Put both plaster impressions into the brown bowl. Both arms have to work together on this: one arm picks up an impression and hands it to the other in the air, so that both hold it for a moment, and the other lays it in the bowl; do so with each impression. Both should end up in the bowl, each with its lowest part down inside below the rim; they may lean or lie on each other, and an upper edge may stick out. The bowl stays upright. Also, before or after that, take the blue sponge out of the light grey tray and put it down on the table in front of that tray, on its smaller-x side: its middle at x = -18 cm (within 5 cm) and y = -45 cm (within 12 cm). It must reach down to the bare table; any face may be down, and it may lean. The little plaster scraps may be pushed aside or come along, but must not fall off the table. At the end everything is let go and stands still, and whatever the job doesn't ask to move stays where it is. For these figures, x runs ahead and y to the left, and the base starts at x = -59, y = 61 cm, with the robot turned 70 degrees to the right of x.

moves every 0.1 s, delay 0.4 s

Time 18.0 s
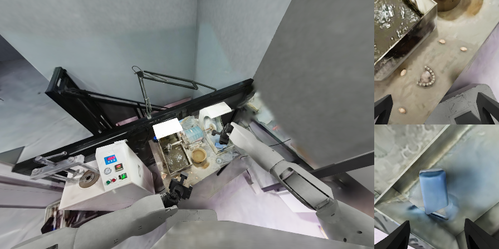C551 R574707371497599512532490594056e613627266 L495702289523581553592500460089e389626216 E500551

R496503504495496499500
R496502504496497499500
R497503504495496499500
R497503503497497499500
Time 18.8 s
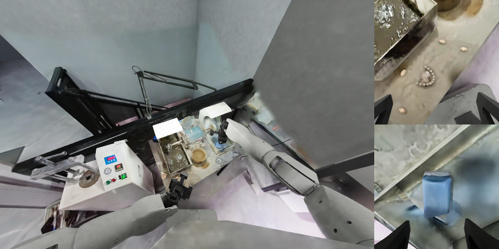C551 R573711373499600497521503598056e606623277 L495702289523581553592500460089e389626216 E500551

R501502499498500500500
R502503499496500501500
R503506498493501502505
R504506498490502503505
R504507499491502502507
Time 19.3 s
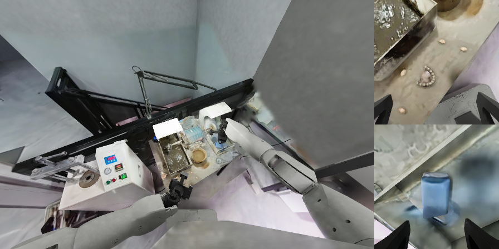C551 R572711374500600497521503598056e604623278 L495702289523581553592500460089e389626216 E500551

R502508500493501502500
R499517500495500502500
R497525500
R495527499
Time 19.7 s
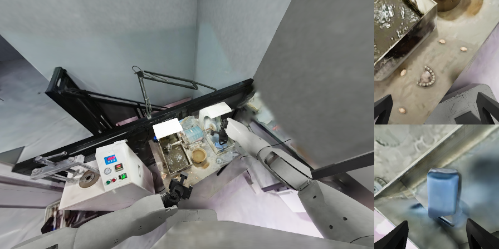C551 R575714372497599485522515596061e600622281 L495702289523581553592500460089e389626216 E500551

R493525498
R494521499
R495516501
R495511503
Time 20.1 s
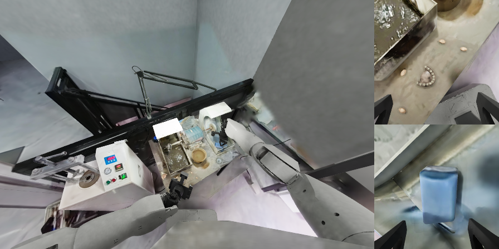C551 R577719373496598480523520595064e592620286 L495702289523581553592500460089e389626216 E500551

R493508503
R496507502500500500461
R499505497499501499461e506510497
R496502501500500501475e515512493
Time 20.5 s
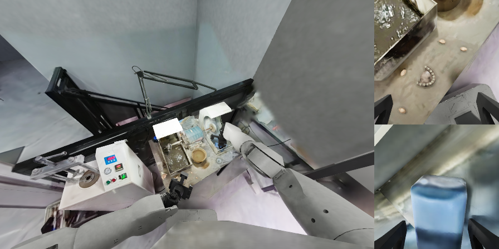C551 R576730371496598479522521595064e578618291 L495702289523581553592500460089e389626216 E500551

R503503499500500501487
R509504496499501499487
R504502499500501500487
R500496500e517507493
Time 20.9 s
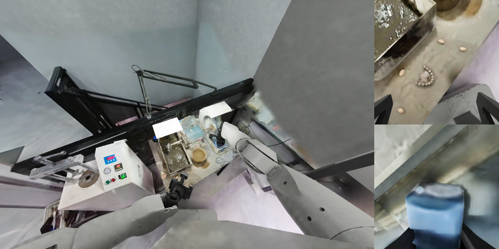C551 R573729373495598480522520596038e572616293 L495701289523581553592500460089e388625216 E500551

R499490500e527510489
R502479500
R506482499
R507474500
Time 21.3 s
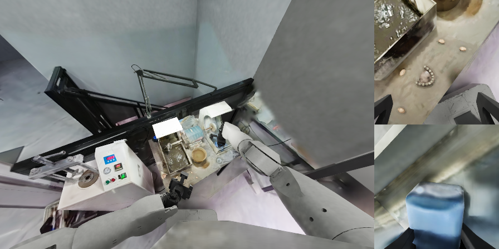C551 R575729372495598480522521595038e577618291 L495700289523581553592500460089e388625216 E500551

R505465499
R500457500
R504470500
R504481500
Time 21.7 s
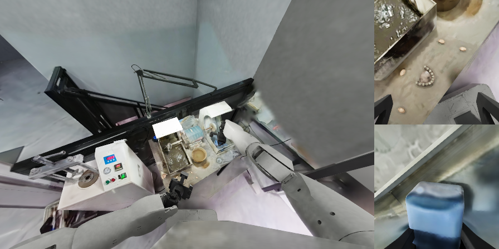C552 R576722371494598479521521595038e590620286 L498700288523581554592500461089e391625214 E500551

R502493499
R499498498
R498500498
R498501498
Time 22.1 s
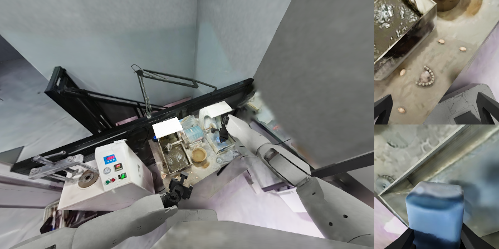C552 R576708372494598480521521595038e603619283 L498700288523581554592500461089e391625214 E500551

R498501498
R498501498
R498501499
hold
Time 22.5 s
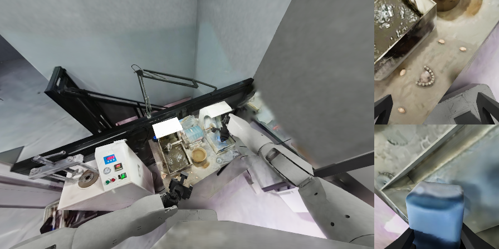C552 R577706372495598480522520595038e604619283 L498700288523581554592500461089e391625214 E500551

hold
hold
hold
R503501497500497500490
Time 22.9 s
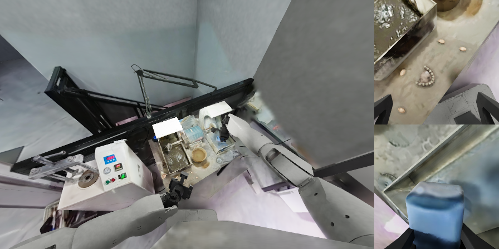C552 R577706372495598480522520595038e605619282 L498700288523581554592500461089e391625214 E500551

R505501494501495500490
R511501486502491500490
R517503479504487499490
R523504473504483499490 Le504505490
R526504469504482499490 Le505506488
R525503469505481500490 L502503496
R525502470506481500490 L505505492
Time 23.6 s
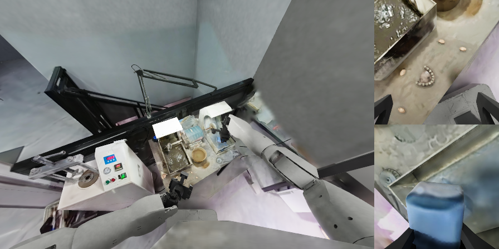C552 R578705368496598482512518598038e610619279 L498700288523581554592500461089e392625214 E500551

R524504472505483500490
R522506473504484500490 L499499504
R517517479503487499490 L499500503e505506489
R512527484502491499490 Le505506488
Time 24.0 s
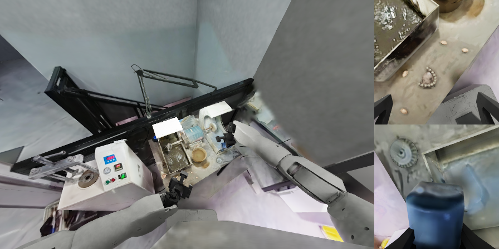C552 R586705357500599489486511598037e625619268 L497700288522581554592500461089e392625212 E500551

R505536492500496500490 L501503495
R500539495 L501504495
R496535499 L499501502
R495529500 L499500503e505506490
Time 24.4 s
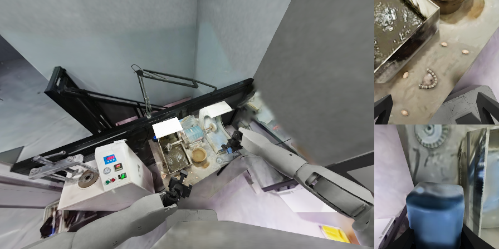C552 R594709349503600495466505594037e635618260 L497699290522581555592501462089e393626210 E500551

R495526501 L499500502e506506489
R496521501 L501503497
R498517500 L502503496
R498509501501499500518 L499501502
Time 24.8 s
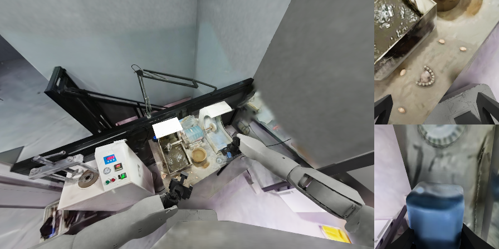C552 R595723346503600494464506593037e631622259 L497699288523581554592500461089e394627209 E500551

R497504501501499501518 L499500503
R498501501500500501513 L499501502
hold
R499502500
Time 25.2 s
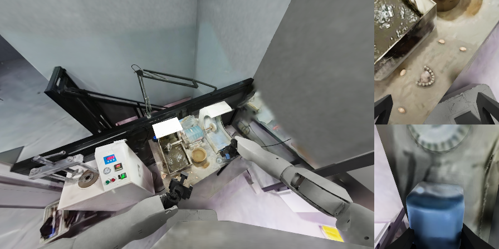C552 R595730347503600495464506593039e627624260 L498700288523581554592500461089e395628206 E500551

R498501500
R498501500
R500496500
R500489499
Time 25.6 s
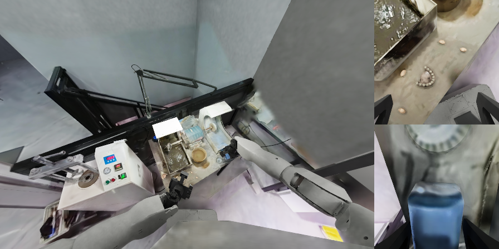C552 R595730347503600495464506593053e626624260 L498700288523581554592500461089e395628206 E500551

R500476499 Le505505491
R505467500 Le506506489
R507469501 L501502496
R505469501501500499500 L502503496
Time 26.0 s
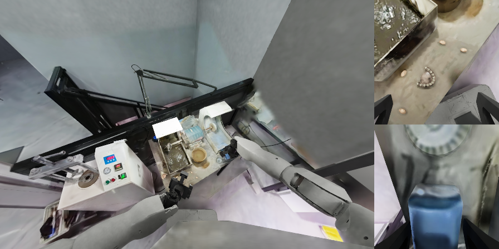C552 R593729347502600495463506593053e627624260 L498699288523581554592500461089e395628206 E500551

R501466500501499500500
R499463501502498501500 L498500502
R502476503 L499500502e505505491
R496481502503497502500 Le506506490
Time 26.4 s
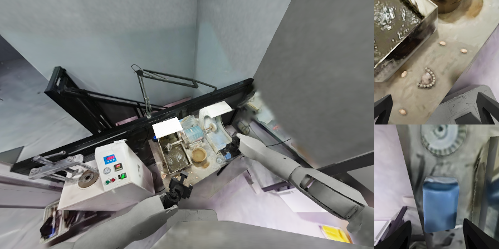C552 R593718345502600494463506593053e633620258 L498699288523581554592500461089e396629204 E500551

R487481500504494504500 L502502497
R473485499506488507500 L502503497
R469495500508486509500
R468500499508485509496 L498503502500498501500
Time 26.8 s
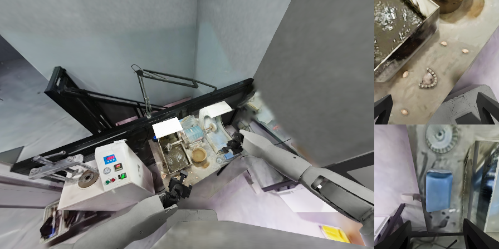C552 R592706346501600497460503592053e639616257 L497699289522581555592501461089e396629202 E500551

R468502498508485508500 L498505501500496500500e511508486
R468503498508485509500 L498510500500491500493e519513479
R466502499508485509500 L498517496499486500493
R466502499508485509500 L499522494498483500490
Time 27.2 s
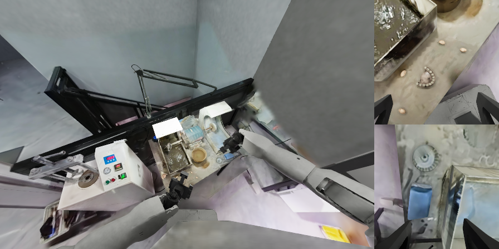C552 R580700347489599506446489584053e641615255 L498699288523581554592500461089e398630201 E500551

R463502499508484509500 L499523496499481499494
R464502498507485509495 L498520500500482499492e541519468
R469502499507487508495 L499518499499486500495e541516467
R478501500505491505500 L501515494499490500500
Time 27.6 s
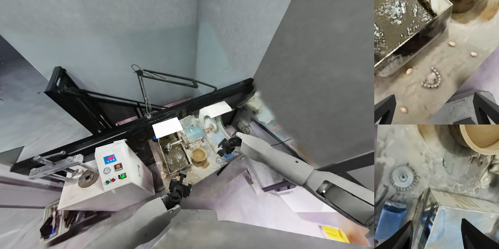C552 R568701347475596514432472568050e640617254 L496703289514581557597501475080e405634194 E500551

R484502500503493504500 L503517494498494499500
R486502500503494503500e494507499 L498517502499495500500e524508485
R487502500503495503500e494507499 L495516505500496501500e527508483
R488502499503496503500 L500512504500496500500
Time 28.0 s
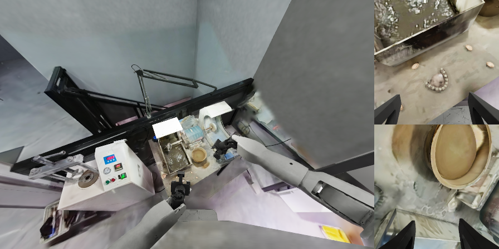C552 R554700347459590517425456549045e638618254 L495709290501581559600500497071e418640185 E500551

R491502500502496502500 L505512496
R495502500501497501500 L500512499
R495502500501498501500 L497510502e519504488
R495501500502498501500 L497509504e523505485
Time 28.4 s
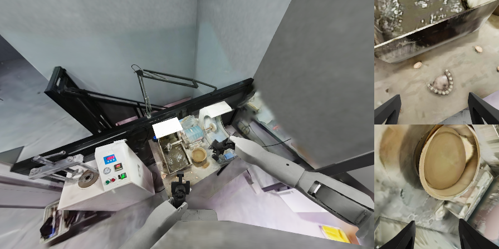C552 R548701347454587517423451541045e636620255 L493714292497581559600501504071e426642181 E500551

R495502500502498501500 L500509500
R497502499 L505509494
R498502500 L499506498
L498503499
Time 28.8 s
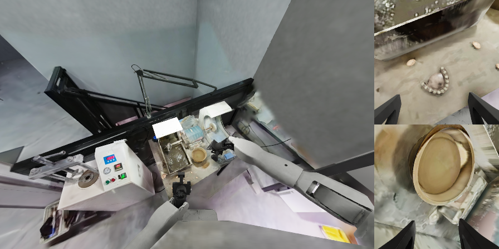C552 R546701346452586517423449538045e635621255 L494717292498581558600500503071e430643179 E500551

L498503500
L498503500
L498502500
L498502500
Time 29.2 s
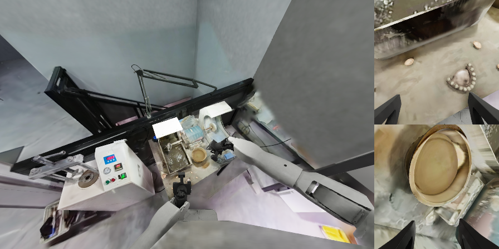C552 R545701347450585518423447536045e635621255 L495719292498582558600500504071e434644177 E500551

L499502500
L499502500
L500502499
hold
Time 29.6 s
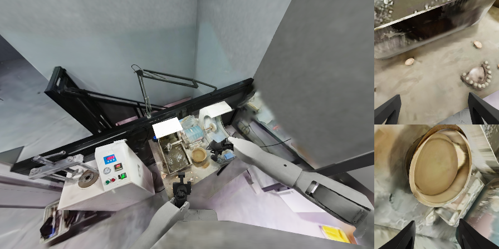C552 R545701347450585518423448536045e635621255 L495719292498582558600500504071e434644177 E500551

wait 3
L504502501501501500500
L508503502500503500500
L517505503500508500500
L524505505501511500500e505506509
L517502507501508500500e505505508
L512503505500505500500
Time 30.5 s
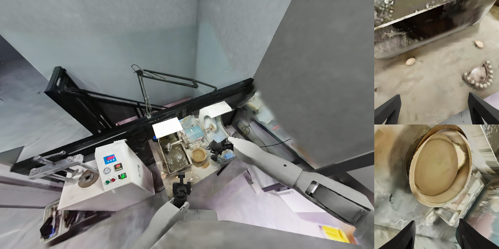C552 R545701346450585518423448536045e635621255 L494719292497581558600500504071e434644177 E500551

L513503504500506500500
L512503504501506500500
L508503504501504501500
L506503503500504501500
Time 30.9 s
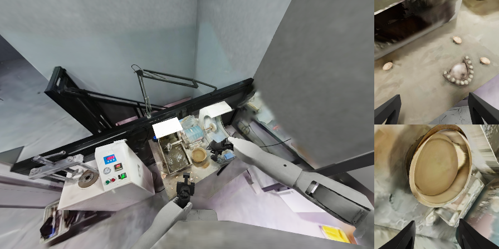C552 R545701346450585518423448536045e635621255 L502721292505581558600500492071e435645179 E500551

L506502502500503500500
L506501502500503500500
L506502502501504500500
L507503502501504500500
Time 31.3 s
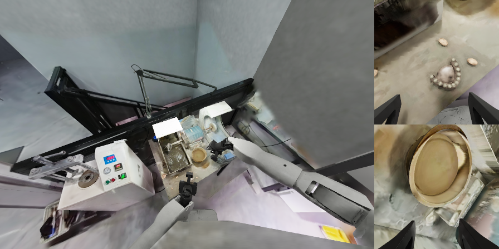C552 R545701346450585518423448536045e635621255 L507722293509581558599500485071e435646183 E500551

L502502502
L499501502
hold
hold
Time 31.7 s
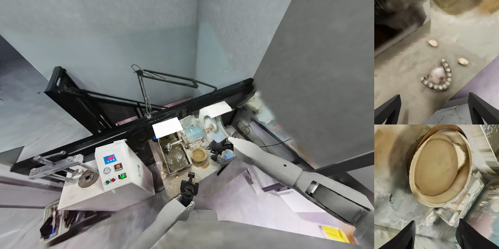C552 R545701346450585518423448536045e635621255 L510722293512581557598500480071e435646184 E500551

L501505503
L502508505
L502517510
L504522514
L504521513
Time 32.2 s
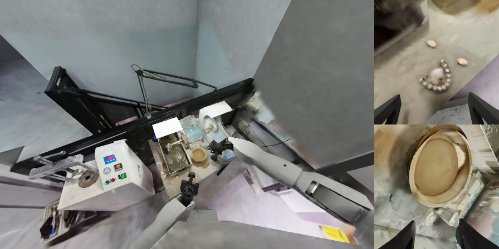C552 R545701346450585518423448536045e635621255 L510723294512581557598500479071e435646185 E500551

L504516511
L504512508
L503511505
L503506503
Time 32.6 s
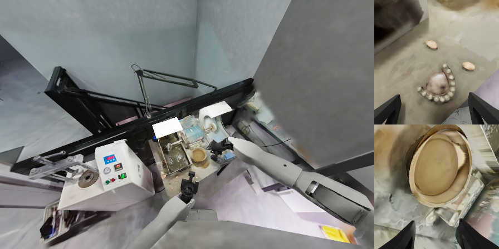C552 R545701346450585518423448536045e635621255 L510730297512581557598501479071e437648189 E500551

L502502501
L502502501499500499460
L502502502499500499460
L503502501499500499460
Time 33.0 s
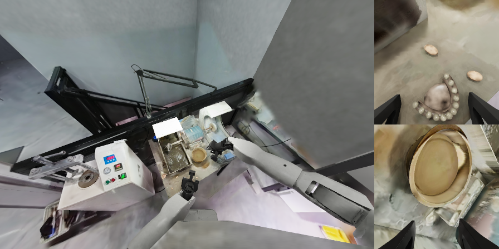C552 R545701346450585518423448536045e635621255 L511734300511581557598501479071e439649192 E500551

L501502499499500500460
L501502499499500500460
L501502500500500499460
L501497499
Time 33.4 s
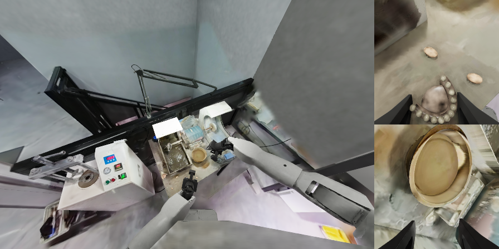C552 R545701346450585518423448536045e635621255 L511734300512581557598501479047e439649193 E500551

L500491498
L500477496
L498466496
L497476495
L498478497502504499490e480495499
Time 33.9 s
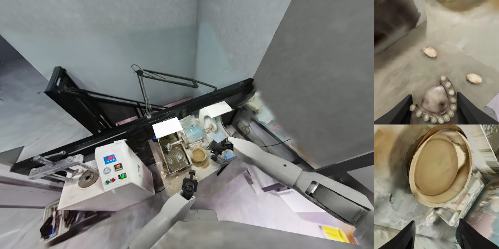C552 R545701346450585518423448536045e635621255 L511733300512581557598500479047e439649192 E500551

L497474499504508498490e471493504
R500499497500498502500 L496473504507512497490
R499498494501497503500 L496479508508514497490
R498494487502494505500 L496481512509514496490
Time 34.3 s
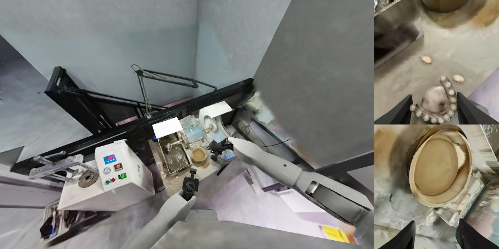C552 R545701346450585518423448536045e635621255 L513722299514581557597498478047e436648190 E500551

R500491480503490507500 L497481511509515495490
R500490473504487508500 L498481511510515495490
R501489471504487509500 L497482511510515496490
R499488469504486510500 L498482511510515496490
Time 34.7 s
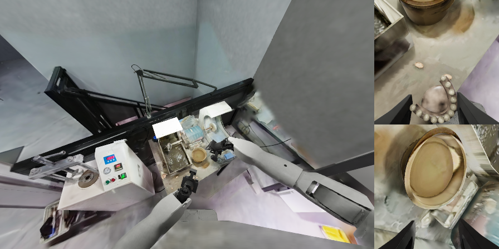C552 R543700346448583517423445533045e635621255 L514715298527577558593495464047e425645192 E500551

R499488470504486510500 L499481510510516495490
R499488470504486510500 L499480510509516495490
R498487470504486510500 L498481511509515495490
R498487470504486510500e515484499 L498481512510515495490
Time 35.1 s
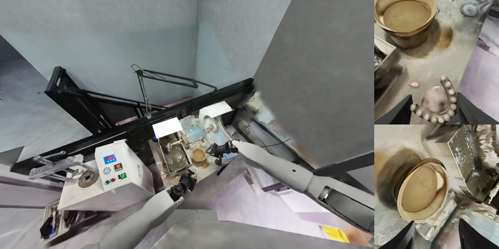C552 R541693336433573511428432514045e642617250 L515707301549565558580492441047e412639200 E500551

R498487470505486510500e515482503 L499483511510515495490
R500487478506487508500 L498487509508513496490
R500484487505490508500 L498489508507511497490
R499491493503494504500 L499493505505506499490
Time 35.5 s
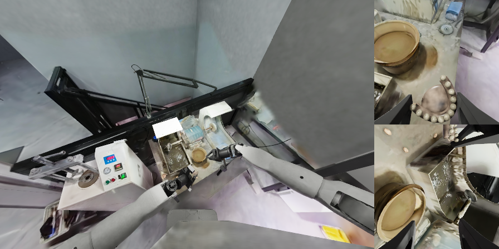C552 R538687323420560499440420495045e647614246 L517699304567553551564494423047e404635207 E500551

R494500493501497502500e502494508 L499497503503503500490
R491505493501498501500e500496511 L499498500
R490502497501498501500 L499499500502502499490
R492497505502499502500 L499500500
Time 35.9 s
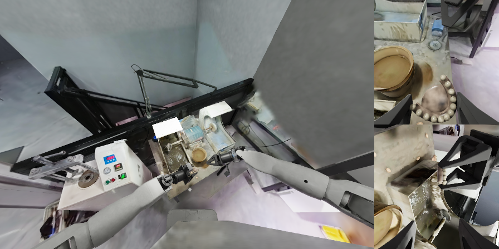C552 R537683314415551489452414481045e650610247 L517694306578544544550498413047e400632213 E500551

R491500501 L499501500501502500490
R492503499 Le496498505
R494504500e499496510
R494505500e499495511 L498500502
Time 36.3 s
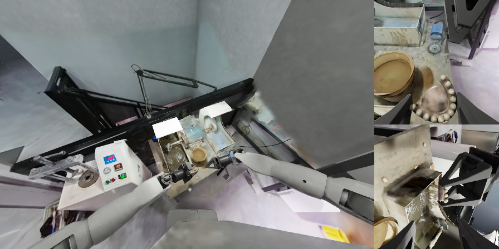C552 R534684309414549484454414479045e650608249 L517692307580542542547499412047e399631215 E500551

R494503503 L498500502
R495497509
R497498504
hold
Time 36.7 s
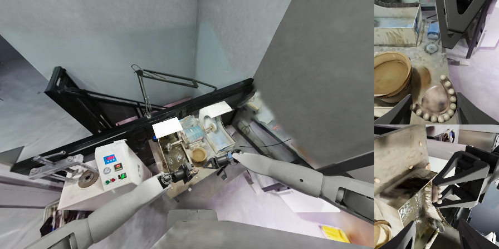C552 R531685307414548483455413479045e649609251 L518693307581542540544499410047e398631216 E500551

hold
R501501502
R501501502
hold
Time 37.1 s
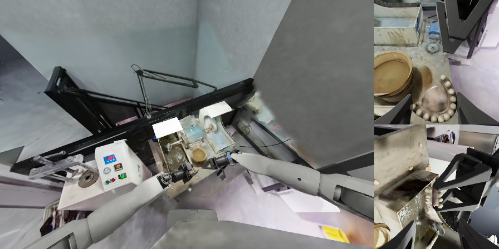C552 R529685308414548484456413478045e648608253 L517693307581542541545500411047e398630216 E500551

R496503501
R492505501
R484509500501500501500
R479511499
R482510497e490506510
R485509496e492503510
R489508498
R491505504
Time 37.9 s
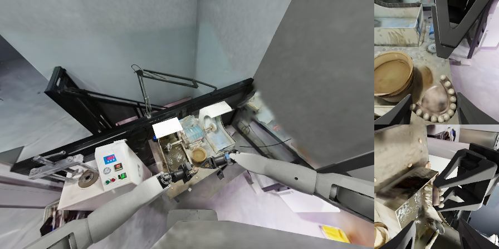C552 R526686310413548485456413477045e647610254 L517693307581542541545500411047e398630216 E500551

R491504501
R491505499
R492505498
R493506498
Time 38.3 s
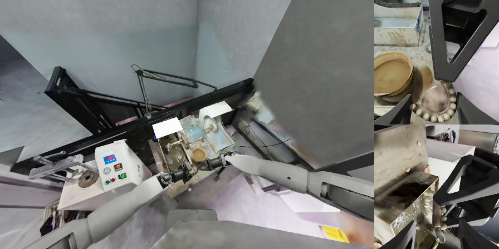C552 R521690307413548484456413478045e643612257 L517693307581542541545500411047e398630216 E500551

R493506498e496501506
R495505498e498499506
R498503499500500499460
R499500502501500500460
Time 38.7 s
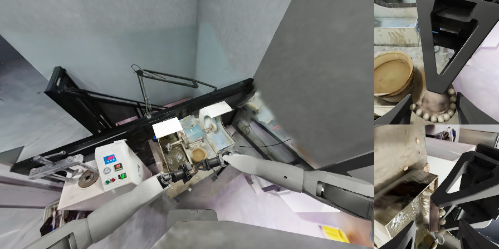C552 R518691308413548485456413477045e641613258 L517693307581542541545500411047e398630216 E500551

R500500502501500500472
R501502501500500499487
R501503501500500499487
R500503500500500500487
